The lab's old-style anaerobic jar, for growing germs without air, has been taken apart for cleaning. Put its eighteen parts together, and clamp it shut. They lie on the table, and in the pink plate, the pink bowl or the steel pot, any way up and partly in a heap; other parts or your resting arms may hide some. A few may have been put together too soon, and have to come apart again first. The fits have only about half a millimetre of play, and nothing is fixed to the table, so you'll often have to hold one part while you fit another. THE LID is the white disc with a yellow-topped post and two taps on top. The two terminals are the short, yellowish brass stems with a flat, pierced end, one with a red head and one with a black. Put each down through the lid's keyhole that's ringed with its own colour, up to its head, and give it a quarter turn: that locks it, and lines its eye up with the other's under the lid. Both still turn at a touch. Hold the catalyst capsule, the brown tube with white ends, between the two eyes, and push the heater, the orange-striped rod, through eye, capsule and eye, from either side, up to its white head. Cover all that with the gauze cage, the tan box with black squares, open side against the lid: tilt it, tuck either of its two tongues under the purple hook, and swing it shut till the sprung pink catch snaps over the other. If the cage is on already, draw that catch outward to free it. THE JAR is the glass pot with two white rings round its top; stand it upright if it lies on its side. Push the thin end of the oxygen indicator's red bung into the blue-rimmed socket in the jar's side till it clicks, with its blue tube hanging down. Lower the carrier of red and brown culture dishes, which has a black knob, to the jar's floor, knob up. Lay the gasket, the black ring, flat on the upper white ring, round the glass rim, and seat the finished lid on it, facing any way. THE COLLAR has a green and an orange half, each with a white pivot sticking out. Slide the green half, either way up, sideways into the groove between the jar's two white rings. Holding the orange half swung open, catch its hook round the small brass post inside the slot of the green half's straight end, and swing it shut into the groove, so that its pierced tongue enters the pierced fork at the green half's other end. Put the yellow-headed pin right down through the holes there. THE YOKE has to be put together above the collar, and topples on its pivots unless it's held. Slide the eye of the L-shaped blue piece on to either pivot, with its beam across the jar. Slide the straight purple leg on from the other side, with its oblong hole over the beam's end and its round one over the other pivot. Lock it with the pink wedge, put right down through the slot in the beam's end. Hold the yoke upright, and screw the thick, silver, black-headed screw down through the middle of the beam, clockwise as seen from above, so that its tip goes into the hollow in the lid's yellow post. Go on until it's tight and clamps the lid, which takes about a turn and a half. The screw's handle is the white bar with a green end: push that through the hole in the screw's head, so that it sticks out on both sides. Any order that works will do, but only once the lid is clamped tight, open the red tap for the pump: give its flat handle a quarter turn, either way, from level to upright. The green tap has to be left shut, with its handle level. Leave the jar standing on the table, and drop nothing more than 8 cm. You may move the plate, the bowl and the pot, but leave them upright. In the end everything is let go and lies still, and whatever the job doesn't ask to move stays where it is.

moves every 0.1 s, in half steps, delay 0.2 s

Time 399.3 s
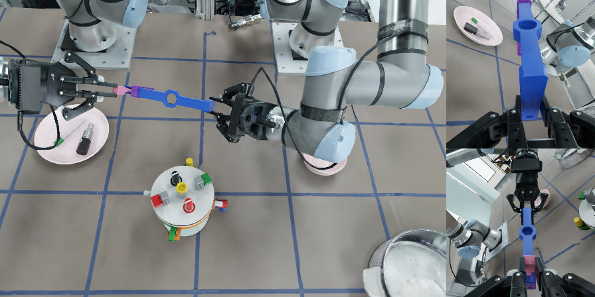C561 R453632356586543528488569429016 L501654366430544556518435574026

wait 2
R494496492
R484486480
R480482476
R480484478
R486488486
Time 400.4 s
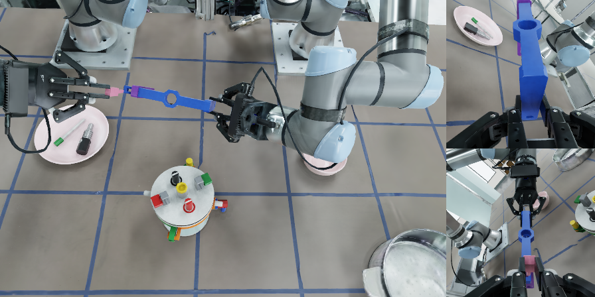C561 R450629353586543528488569429016 L501654366430544556518435574026

R496504500502500502490
R492516500506494508490
R484536496514488518490
R472562492522480530490
R458588485531472546490
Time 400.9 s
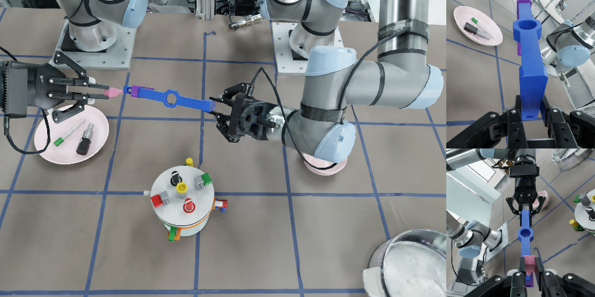C561 R450630352585544529488570430016 L501654366430544556518435574026

R442614475535466561490
R425638461539462575490
R411658441537462591490
R401674420534462603490
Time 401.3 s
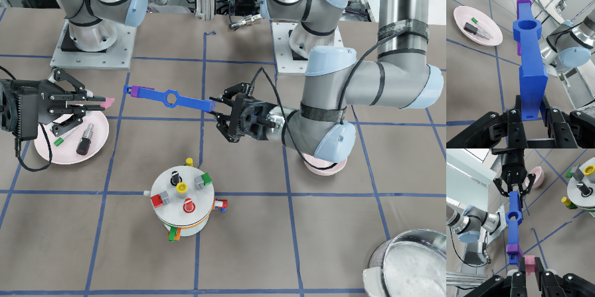C561 R445639351573553543483575437016 L501654366430544556518435574026

R392682398526464614490
R390686376516468620490
R394682356506472624490
R401674340494476622490
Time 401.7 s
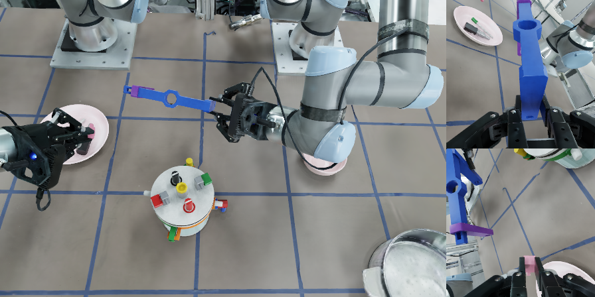C561 R433659343540568562462573444016 L501654366430544556518435574026

R415662331484478618490
R431646331476482610490
R447626339470484598490
R464604357467486585490
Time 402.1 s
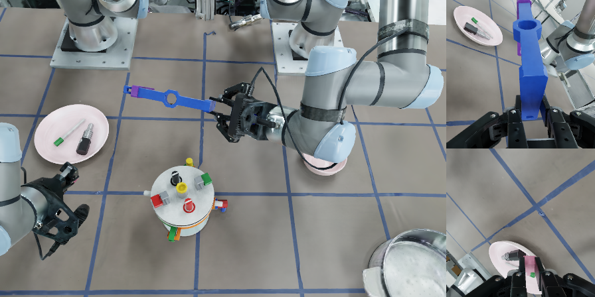C561 R421680325495577564437548438016 L501654366430544556518435574026

R478582380471490568490
R489558412477492550490
R495536442485496532490
R499520466490498518490
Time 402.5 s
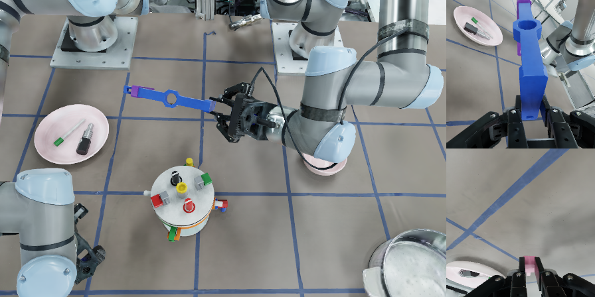C561 R415693307463576554430515430016 L501654366430544556518435574026

R502510482494498508490
R502506492
R502504496
hold
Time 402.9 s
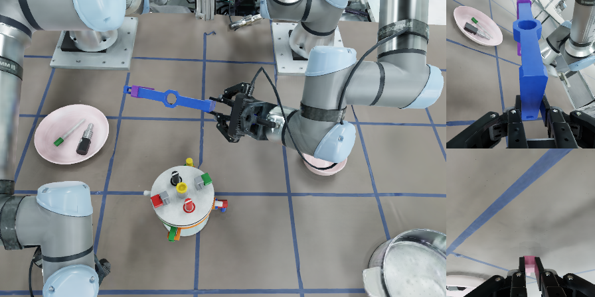C561 R415697302455574549430504429016 L501654366430544556518435574026

hold
hold
hold
hold
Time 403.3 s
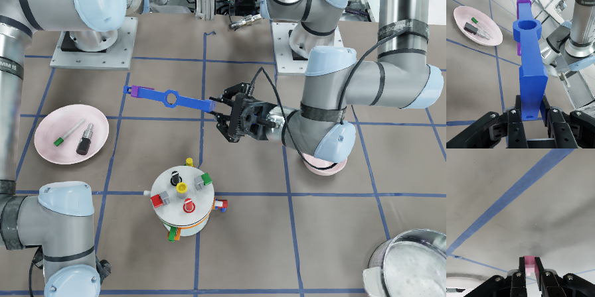C561 R415697301454574548430503429016 L501654366430544556518435574026

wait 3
R500504500
R500512500
R500516500
R500520500500500502490
R500518500
R500516500
R500512500
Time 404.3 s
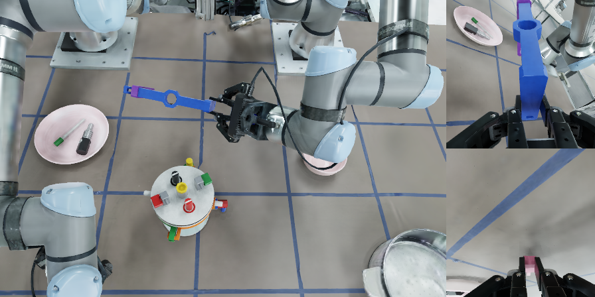C561 R415699302454574549430503429016 L501654366430544556518435574026

R500508500
R500504500
hold
R500502500500500500516
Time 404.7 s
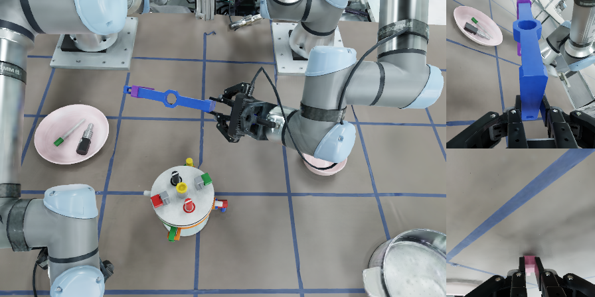C561 R415700302454574549430503429016 L501654366430544556518435574026

R500500500500500500516
R500500500500500500516
R500500500500500500516
R500500500500500500515
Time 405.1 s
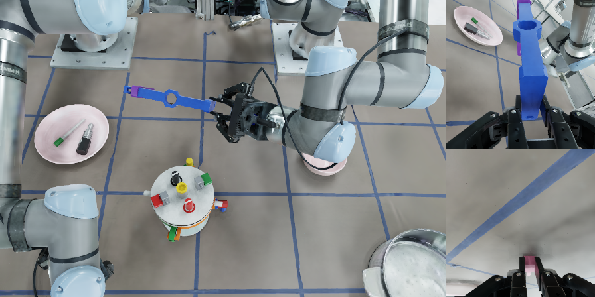C561 R415700302453574549430503429016 L501654366430544556518435574026

hold
R504490494
R510482488
R516474484
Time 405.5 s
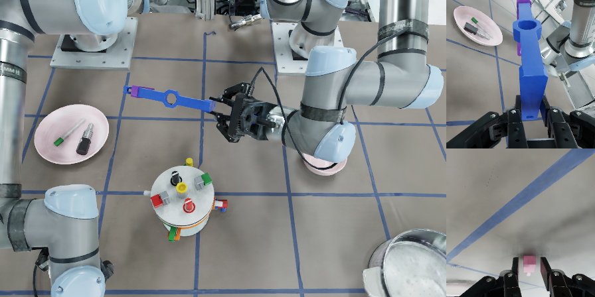C561 R415700302453574549430503429031 L501654366430544556518435574026

R520468478
R522464478
R522464476
R518472482
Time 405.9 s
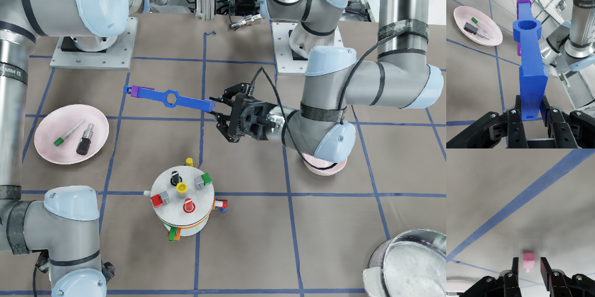C561 R416698300453574549430503429031 L501654366430544556518435574026

R512480488
R508488492
R504494496
R502496498
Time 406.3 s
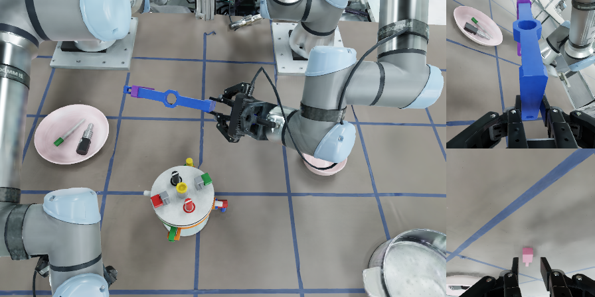C561 R418695298453574549430503429031 L501654366430544556518435574026

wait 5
R498498506500502498500
R496488524506502488500
R495474550512506476500
R493456584519508460500
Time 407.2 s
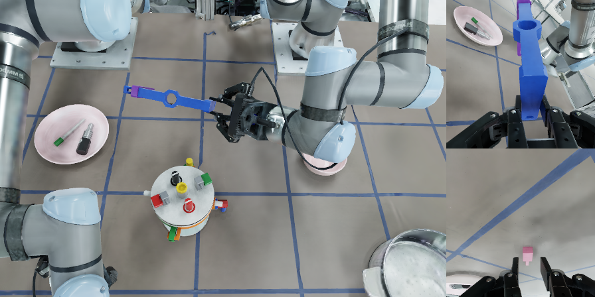C561 R419694298454574549430503429031 L501654366430544556518435574026

R498438620523510442500
R506418652527514424500
R521402680525516408500
R539386697518518396500
